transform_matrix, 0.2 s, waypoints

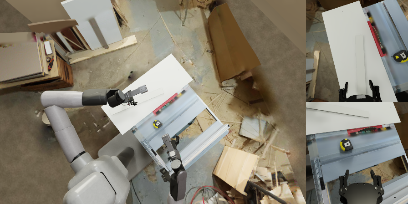R 442 -72 123, 30 43 -85, 94 -29 19, 70. L 417 310 146, 28 -1 -96, -27 -96 -7, 70. Camera 410 89 1201, 9 10 -99, 78 -63 0
right matrix: 0.167 0.939 0.299 0.442 0.857 -0.289 0.426 -0.072 0.487 0.185 -0.854 0.123; gripper: 0.070
left matrix: 0.920 -0.270 0.283 0.417 -0.279 -0.960 -0.009 0.310 0.274 -0.071 -0.959 0.146; gripper: 0.070

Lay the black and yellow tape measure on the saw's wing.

right matrix: 0.101 0.971 0.219 0.441 0.908 -0.180 0.379 -0.045 0.407 0.161 -0.899 0.114
left matrix: 0.921 -0.268 0.283 0.417 -0.277 -0.961 -0.010 0.310 0.275 -0.069 -0.959 0.146
